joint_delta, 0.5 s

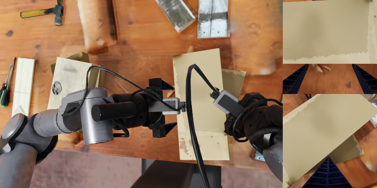R joints 0 -52 -9 -128 -73 86 -119, 297 -250 103, 25 45 -86, 83 -56 -5, 0. L joints -53 27 -50 -113 56 80 96, 288 -95 98, 4 -53 -85, -100 -9 1, 103. Camera 322 -210 804, 0 30 -95, 1 -95 -30

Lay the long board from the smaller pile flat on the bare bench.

R463524543492486506528500 L496532516467528519513500
